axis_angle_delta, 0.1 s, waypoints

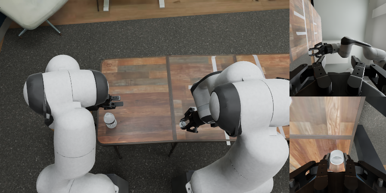R 305 -185 123, 1 54 -84, -100 -1 -2, 29. L 379 139 286, 0 -100 9, 0 9 100, 60. Camera -25 19 1199, 42 0 -91, -4 -100 -1

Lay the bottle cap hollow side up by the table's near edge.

right position: -1.1 -1.3 -3.7; rotation: -0.99 0.14 0.01 4.6; gripper: 0.0
left position: 0.1 0.0 -0.1; rotation: 0.25 0.15 0.96 0.3; gripper: 6.0
